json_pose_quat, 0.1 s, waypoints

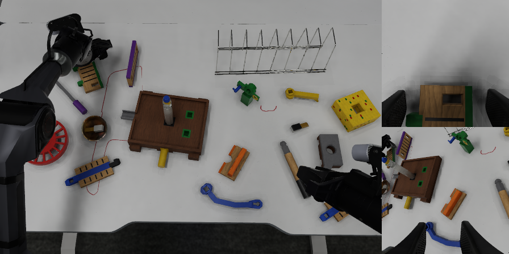R 197 -224 214, 62 48 -62, 10 -83 -55, 33. L 578 303 20, 44 21 -87, 41 -91 -1, 75. Camera -7 -10 853, 42 1 -91, 2 -100 -1
{"right": {"position": [0.197, -0.224, 0.214], "rotation": [0.285, -0.899, 0.050, -0.328], "gripper": 0.033}, "left": {"position": [0.578, 0.303, 0.020], "rotation": [0.057, -0.946, -0.203, -0.247], "gripper": 0.075}}

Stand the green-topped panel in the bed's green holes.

{"right": {"position": [0.197, -0.223, 0.214], "rotation": [0.283, -0.901, 0.044, -0.326], "gripper": 0.034}, "left": {"position": [0.581, 0.304, 0.019], "rotation": [0.051, -0.947, -0.199, -0.248], "gripper": 0.076}}
